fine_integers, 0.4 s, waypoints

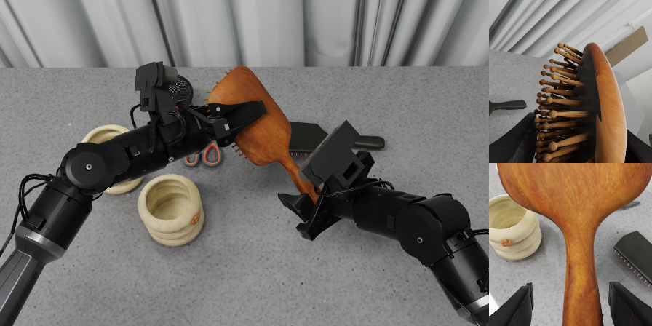R 318 -79 212, 49 59 -64, 77 -63 0, 54. L 384 5 299, 53 -81 -24, -46 -51 73, 44. Camera -1 -4 861, 48 1 -88, 0 -100 -1
31757,-7891,21156,-23121,-10996,-10810,5435,38384,491,29945,19039,-1413,9066,4441

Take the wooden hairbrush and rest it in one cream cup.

29327,-13265,23253,-24358,-9610,-10788,5456,42627,9540,30142,19880,-1612,10467,0
